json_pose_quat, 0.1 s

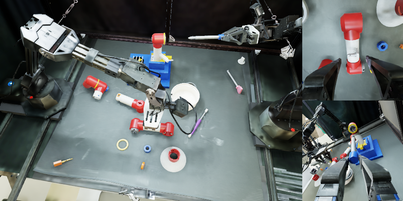R 271 -232 205, -18 98 0, 85 15 -50, 19. L -70 3 76, 0 0 -100, -100 0 0, 52. Camera -426 -59 777, 53 9 -84, 15 -99 -2
{"right": {"position": [0.271, -0.232, 0.205], "rotation": [0.640, -0.579, -0.408, -0.296], "gripper": 0.019}, "left": {"position": [-0.070, 0.003, 0.076], "rotation": [0.001, -0.706, 0.708, 0.001], "gripper": 0.052}}

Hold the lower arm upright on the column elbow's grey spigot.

{"right": {"rotation": [0.640, -0.579, -0.408, -0.297], "gripper": 0.000}, "left": {"position": [-0.070, 0.003, 0.060], "rotation": [0.004, -0.706, 0.708, 0.000]}}
